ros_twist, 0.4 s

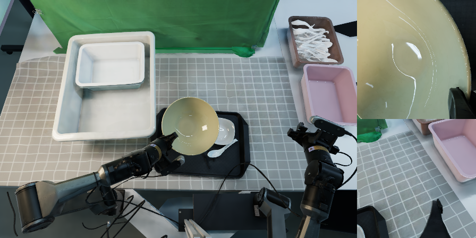R 218 -387 275, 74 -32 -59, -39 -92 0, 53. L 196 80 171, 49 -31 -81, -43 73 -54, 4. Camera -26 43 943, 38 0 -93, 2 -100 1

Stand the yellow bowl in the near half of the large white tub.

right_twist: {linear: {x: 0.000, y: 0.000, z: 0.000}, angular: {x: 0.00, y: 0.00, z: 0.00}}
right_gripper: {position: 0.054}
left_twist: {linear: {x: 0.115, y: 0.157, z: 0.125}, angular: {x: -0.75, y: 0.15, z: 1.53}}
left_gripper: {position: 0.000}
